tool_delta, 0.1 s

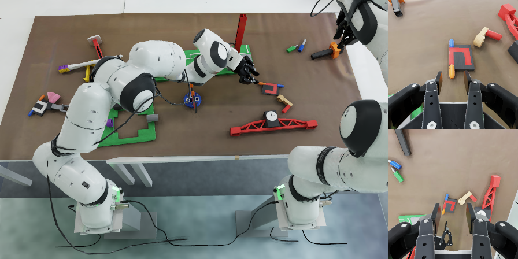R 514 770 702, 0 100 -1, 9 -1 -100, 40. L 273 1041 736, 76 64 -12, -17 1 -99, 40. Camera 1089, -1 91 42, 100 1 0

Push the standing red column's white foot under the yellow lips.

R500500500500500500501 L499497512500500500499
